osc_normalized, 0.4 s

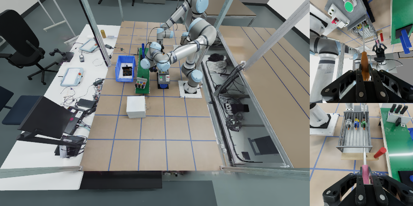R 370 6 124, -2 45 -89, 100 5 1, 21. L 363 257 340, -48 -77 -42, 85 -53 1, 25. Camera 461 1142 1032, -4 -49 -87, -100 0 5

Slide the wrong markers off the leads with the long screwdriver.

[-0.001, 0.025, 0.000, 0.000, 0.000, 0.000, 0.99, -0.001, 0.002, -0.030, 0.000, 0.000, 0.000, 1.00]
